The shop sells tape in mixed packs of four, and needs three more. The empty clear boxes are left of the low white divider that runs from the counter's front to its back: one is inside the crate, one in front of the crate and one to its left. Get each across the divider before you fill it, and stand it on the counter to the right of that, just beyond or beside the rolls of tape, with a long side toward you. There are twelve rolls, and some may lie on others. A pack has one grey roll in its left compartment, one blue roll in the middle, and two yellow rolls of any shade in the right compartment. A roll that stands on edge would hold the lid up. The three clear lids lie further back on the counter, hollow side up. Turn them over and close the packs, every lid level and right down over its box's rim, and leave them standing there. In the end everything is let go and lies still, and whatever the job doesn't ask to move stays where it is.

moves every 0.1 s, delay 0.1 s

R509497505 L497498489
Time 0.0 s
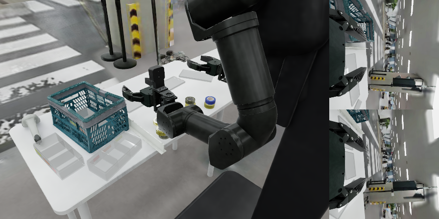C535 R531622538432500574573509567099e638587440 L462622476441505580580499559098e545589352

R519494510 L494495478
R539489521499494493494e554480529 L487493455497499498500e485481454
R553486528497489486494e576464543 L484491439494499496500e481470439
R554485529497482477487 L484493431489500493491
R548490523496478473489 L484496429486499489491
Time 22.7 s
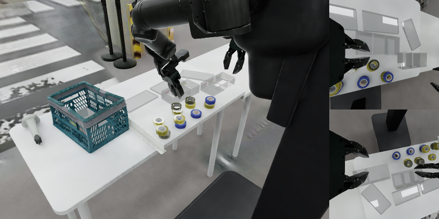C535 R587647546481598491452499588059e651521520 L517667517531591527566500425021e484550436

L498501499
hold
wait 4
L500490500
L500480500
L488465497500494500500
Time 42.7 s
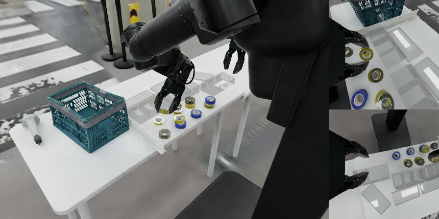C535 R587647546481598491452499588059e651521520 L494663483467594503593532520055e479563421

L493465532505526489490e477457510
L487474531505527491490
L488482529505526490490
L491490526504524490490
L491493523503523491490
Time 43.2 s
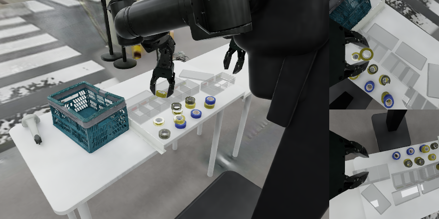C535 R587647546481598491452499588059e651521520 L492652499495598521596511476055e472548425

L493501522503524492490
L492508524504524492490
L493523515502517494490
L492534508500510497490
L498534500499504498490
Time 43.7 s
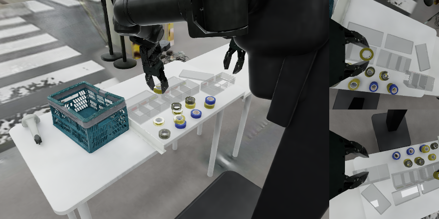C535 R587647546481598491452499588059e651521520 L490658510516596525583501444055e473544428

L499529496
L500523497
L502520498
L501511497500500500514
L500504497500500500506e500508495
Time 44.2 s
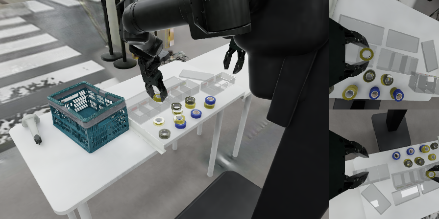C535 R587647546481598491452499588059e651521520 L490668510516596524583500444055e477550430

Le499506496
L504500499
L503501499
L502501498
L501501498
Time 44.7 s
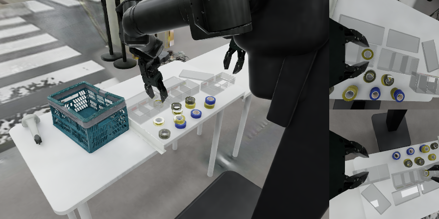C535 R587647546481598491452499588059e651521520 L490668509516596524583500444060e476551428

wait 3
L501489500
L501477500
L501470489500501501500
L502469475499502501500
L506485451498503502505
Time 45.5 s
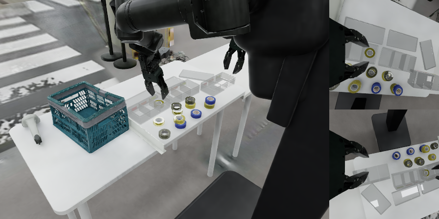C535 R587647546481598491452499588059e651521520 L491660502516596522583499443060e470547423

L509499437498503503505
L513511425496503502507
L514514424496504502505
L514515424495504502506
L514515425495503501500
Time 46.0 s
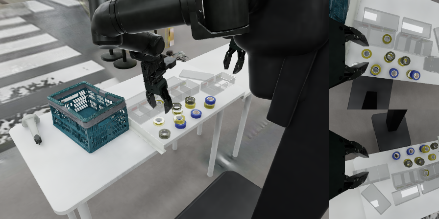C535 R587647546481598491452499588059e651521520 L494663469511598517580501440068e459544405

L511511444497502501500
L508508461498502501500
L504503483
L501502493
hold
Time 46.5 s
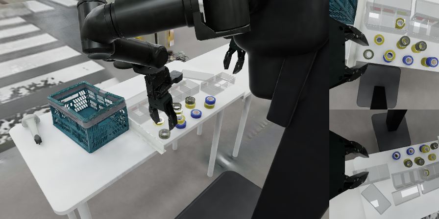C535 R587647546481598491452499588059e651521520 L497666452511598514578500438070e457546395

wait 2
L500512499
L500523498
L501529495
L500528496
L500516498499500500469
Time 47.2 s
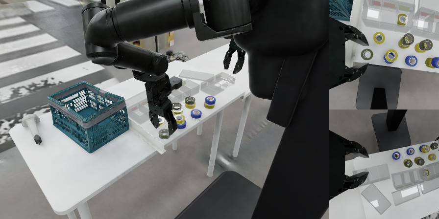C535 R587647546481598491452499588059e651521520 L497676452510598514578501438070e459549396

L500504498499500500469
L500499501500500500475
L499499501500500500488
L499499501500500500488
L499499501500500500488
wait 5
L500489501
L499479501
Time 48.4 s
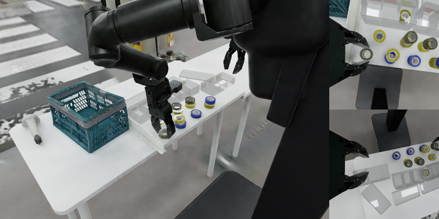C535 R587647546481598491452499588059e651521520 L498676450511599512578499438053e459549397

L484467519501499500490
L469461534501498500490
L454465550502497501490
L449474555502496502490
L447482556502496502490
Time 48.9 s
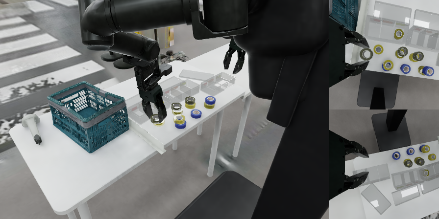C535 R587647546481598491452499588059e651521520 L483661466511599513580498440053e457541401

L447486556501496501490
L457502542501497501490
L469516530
L487526509
L496527500
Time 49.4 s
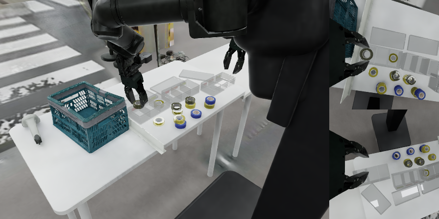C535 R587647546481598491452499588059e651521520 L466662485510598515582500443053e462541413

L501524497
L501520497
L501511498499499500514
L501504498499499500508
L501500499500500500505
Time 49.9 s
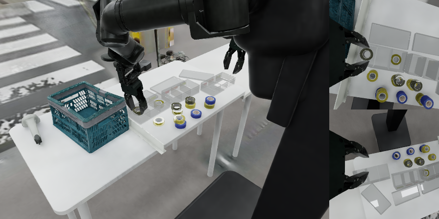C535 R587647546481598491452499588059e651521520 L466669484510599514583500444060e464546415

hold
hold
hold
hold
L500491501
L500481501
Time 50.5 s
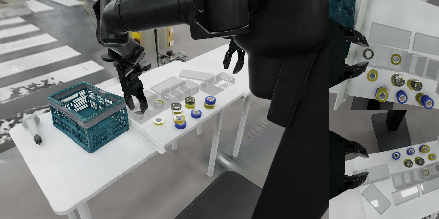C535 R587647546481598491452499588059e651521520 L466668484510599514583499444060e464545414

L509471500
L519468497
L543480492500503500504
L559493487500504500500
L572504483500504499507
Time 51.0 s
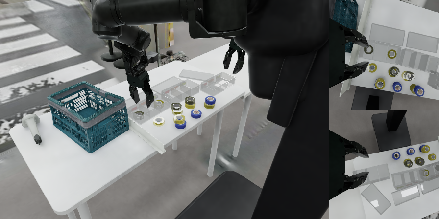C535 R587647546481598491452499588059e651521520 L480658481509599514582501443062e461541412

L572509481500504499505
L571511482499504498507
L569510483499504498505
L551508487500503498500
L536506490
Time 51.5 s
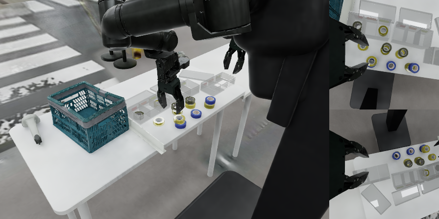C535 R587647546481598491452499588059e651521520 L511662473510598514579500438070e465548414

L515503495e504503505
L508501498e502498505
hold
hold
hold
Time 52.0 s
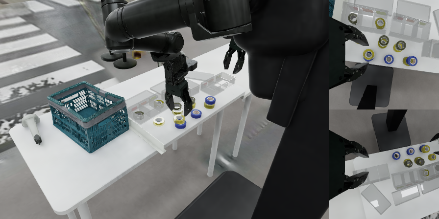C535 R587647546481598491452499588059e651521520 L515663472511598514578500438070e467551415

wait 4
L500509500
L500519500
L501526497
L502527495
L502515496499500500469
L502505496499500500469
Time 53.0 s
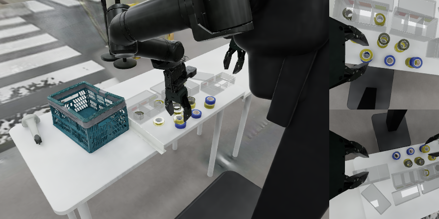C535 R587647546481598491452499588059e651521520 L514672472511598514578500438066e469554416

L501500499500500500475
L501500499500500500486
L501500499500500500486
L501500499499500500486
hold
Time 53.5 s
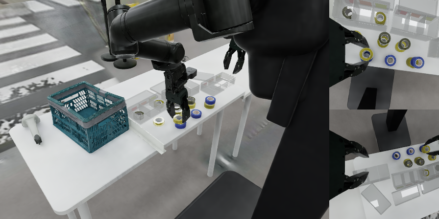C535 R587647546481598491452499588059e651521520 L514672472510599513578500438055e469554416

hold
hold
hold
L500490500
L500481500
L488472520
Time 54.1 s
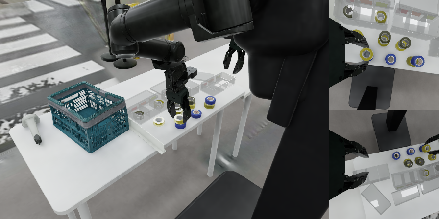C535 R587647546481598491452499588059e651521520 L515669471511599512579499438055e469553418

L476469536501499500490
L464475554502497501490
L458485560502496501490
L456492562501496502490
L455495560501497502490
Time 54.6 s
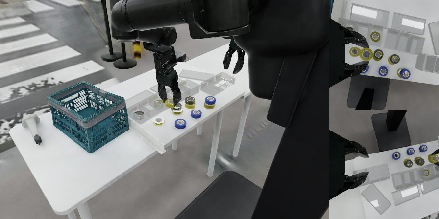C535 R587647546481598491452499588059e651521520 L501659494512598513581498441055e472546426

L464504547501497502490
L470511533500497502490
L485519514
L494523504
L499523497
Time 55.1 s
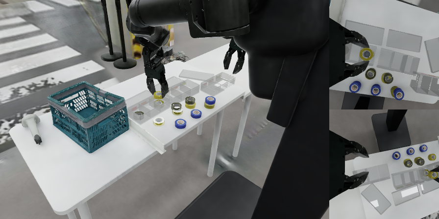C535 R587647546481598491452499588059e651521520 L490665510510598514582500443055e483547436

L500519498e509518498
L499509499500500500514e503512496
L504502499500499499506
hold
hold
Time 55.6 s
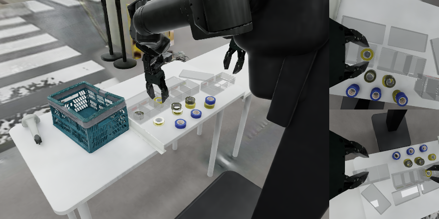C535 R587647546481598491452499588059e651521520 L490669509510599514582500443061e485552436

hold
hold
L499489501
L499480501
L508472499
L518469494
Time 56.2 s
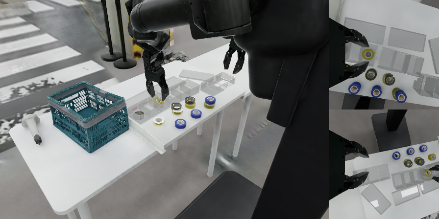C535 R587647546481598491452499588059e651521520 L491663508509599513583500444060e482550435

L541482486501503499504
L557496480501504499500
L569510472500504499507e505526491
L569514471500504499505e512533492
L569515470499503497507
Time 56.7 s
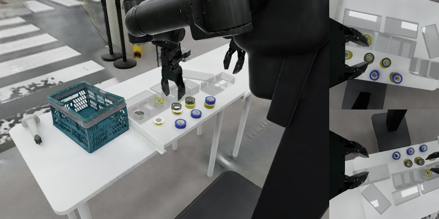C535 R587647546481598491452499588059e651521520 L515662497508599514580502440066e481553431

L567514472499503498505
L550511480
L536508486
L515504494
L508501497
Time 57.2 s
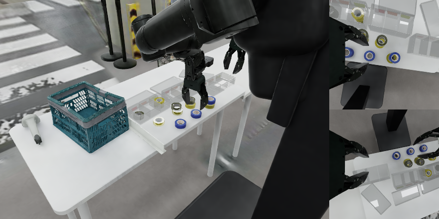C535 R587647546481598491452499588059e651521520 L536666488510599513579500438070e487564429

hold
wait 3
L501510500
L500520500
L499527498
L499528497
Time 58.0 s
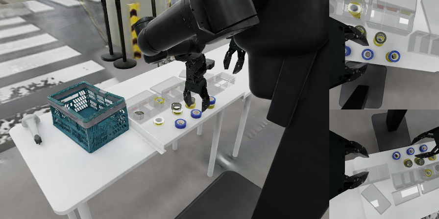C535 R587647546481598491452499588059e651521520 L536672489511598514579500438070e489565429

L500517497500500500469
L500505497500500500469
L499500500500500500475
L499500500500500500487
L499500500500500500487
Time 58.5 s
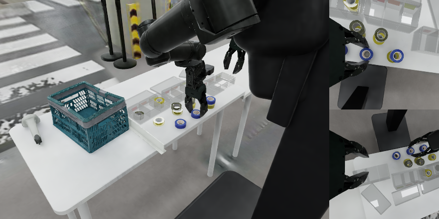C535 R587647546481598491452499588059e651521520 L537676488511598513579500438054e490567429

L499500501500500500487
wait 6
L499490500
L499479500
L479469505
L461464508
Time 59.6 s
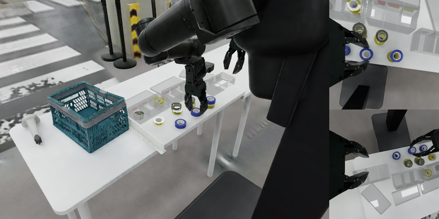C535 R587647546481598491452499588059e651521520 L535670488512598513578499438054e486563428

L439470512501497501490
L433477513501497501490
L426483512501497501490
L427485510
L425489510500497502490
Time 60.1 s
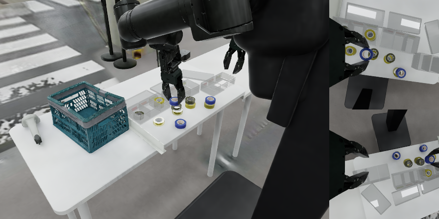C535 R587647546481598491452499588059e651521520 L503659494512598514580499440054e473551424

L426492510500497502490
L443507506500497501490
L459520503
L483527499
L496526497
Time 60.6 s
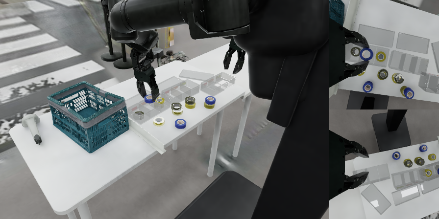C535 R587647546481598491452499588059e651521520 L477662498509598515582501443054e470547423

L503523497
L501520497
L501511497499500500514
L502503497499500500507
L502500499
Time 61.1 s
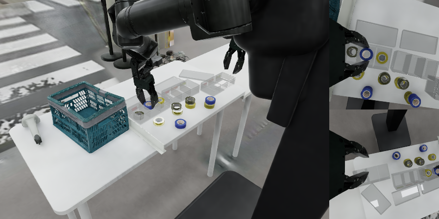C535 R587647546481598491452499588059e650521520 L478669497510599514582500443060e473551424

hold
hold
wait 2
R494503494 L501489500
R488506487 L500478500
R476512470500499499505 L497459490506497499500
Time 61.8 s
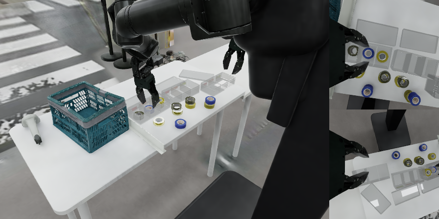C535 R585648545481598491452499588059e646521523 L479665496510599513582499443061e469549418

R467517458500499498505 L496447479510494498500
R462520448499498498507 L493452459516491496500
R461522447499498498505 L497460450522489495500
R462522447499498498507 L496474433523486494500
R462521448499498498505 L501480430524486493500
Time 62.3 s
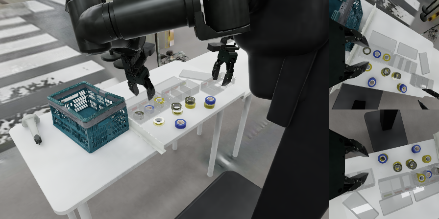C535 R566657523483598493453499588067e626521531 L473644477509588546591511461061e457540380

R473515461 L500485427524485492500
R482510475 L500490424524485492500
R492506491 L500493425522486493500
R497502496 L499496426520486492500
L496498430518486493500
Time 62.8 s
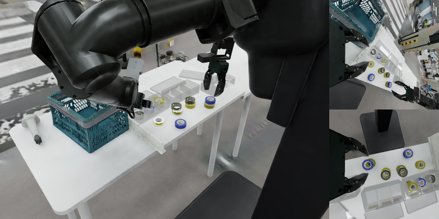C535 R557662512484598491452500588070e612527533 L471634445502557582599511490061e468535336

L495500431518486494500
L496502434517488494500
L498504437516489494500
L500514452510492496500
L504522467505496497500
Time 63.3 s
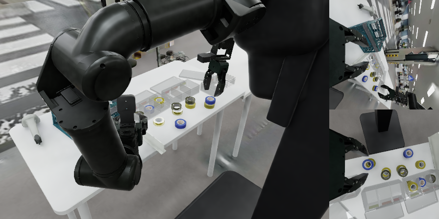C535 R557662512484598491452500588070e611527533 L466631418486528595599502514061e471541334

L503514484502499498500e499524515
L504508492e499509507
L501502498
L500500500
hold
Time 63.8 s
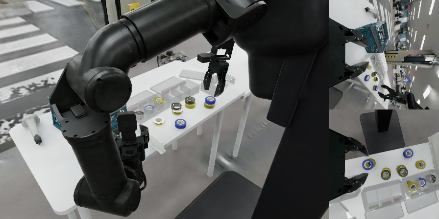C535 R557662512484598491452500588070e611528533 L467635414485526595599500515061e470548338

hold
R501510501
R502520501
R503525500
R502525500
R501514500500500500469
R501503500501500500469
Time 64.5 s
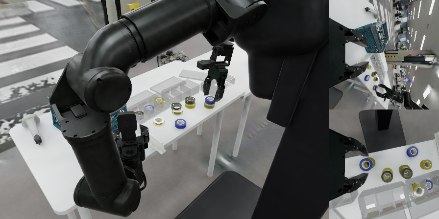C535 R558671512485598491452500588065e608532532 L467635414485526595599500515061e470548338

R499499501501500500475
R500499499500500500486
R499499500500499500486
R499499500500499500486
hold
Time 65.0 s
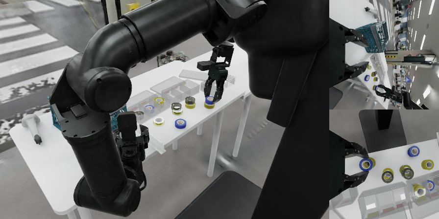C535 R558671512485599492452499588055e608532532 L467635414485526595599500515061e470548338

hold
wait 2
R500489500
R501478501
R507472523
R516471544500499501490
